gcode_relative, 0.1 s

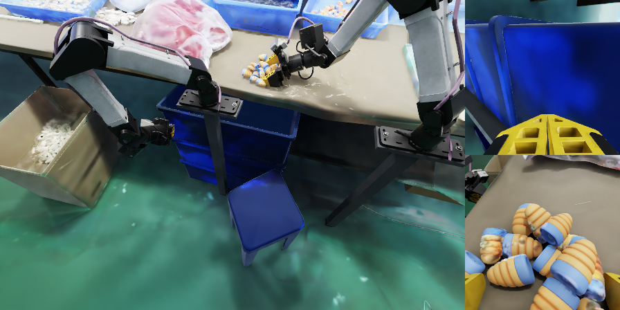R 227 167 11, -11 91 -40, 99 12 0, 94. L -23 492 -152, 74 -1 -67, 67 0 74, 0. Camera -493 54 501, 53 20 -82, 31 -95 -3

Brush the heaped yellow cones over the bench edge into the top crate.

T1 G91 G1 X-7.9 Y0.8 Z0.0 A0.2 B0.0 C-0.1 S94.1
